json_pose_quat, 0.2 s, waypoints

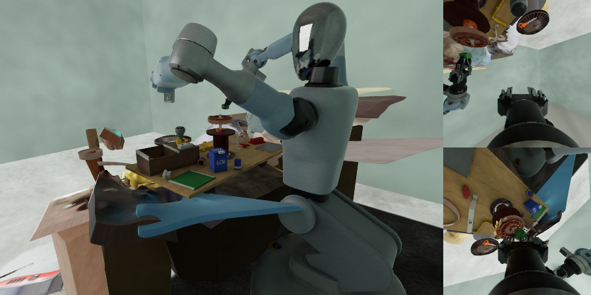R 486 -58 891, 25 59 -77, -55 74 38, 39. L 625 107 1026, 62 -78 0, 78 62 9, 55. Camera -327 901 1052, 63 -72 -29, -75 -66 -1
{"right": {"position": [0.486, -0.058, 0.891], "rotation": [0.212, -0.243, 0.908, 0.267], "gripper": 0.039}, "left": {"position": [0.625, 0.107, 1.026], "rotation": [0.649, 0.336, 0.623, -0.278], "gripper": 0.055}}

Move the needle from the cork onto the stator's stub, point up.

{"right": {"position": [0.499, -0.055, 0.888], "rotation": [0.222, -0.291, 0.909, 0.200], "gripper": 0.000}, "left": {"position": [0.625, 0.107, 1.025]}}
